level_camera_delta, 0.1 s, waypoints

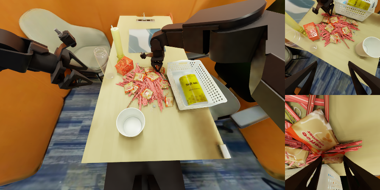R 112 420 458, 21 97 -10, 26 5 96, 54. L -207 257 238, 54 79 30, 49 -1 -87, 82. Base. Camera 443, 1 86 51, 100 -1 0

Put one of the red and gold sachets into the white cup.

R501498497498500499497 L501500500500500500501 B500500499
